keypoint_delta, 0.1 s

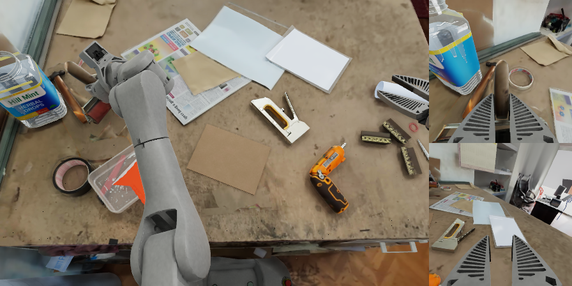R 458 577 411, -53 42 74, 72 -23 65, 46. L -317 680 476, -61 68 41, 56 0 83, 29. Camera 762, 3 92 40, 100 -3 0

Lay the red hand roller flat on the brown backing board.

R500500500497501497504499503 L501499499484500477517500525
